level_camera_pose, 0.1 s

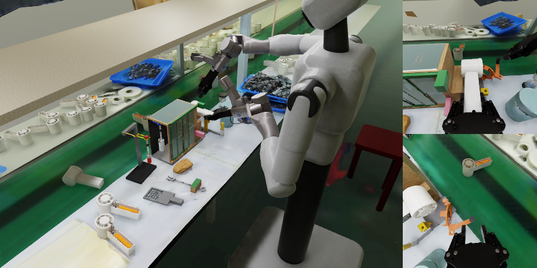R -13 697 1396, -55 82 -16, -28 0 96, 35. L 30 702 1195, -73 44 53, 59 0 81, 35. Camera 825, 0 56 83, 100 1 0
R497674599445582484472500596035 L507675549427544553559500581035

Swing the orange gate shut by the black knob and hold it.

R497674599445582484472500596036 L508681551426545550556499583000
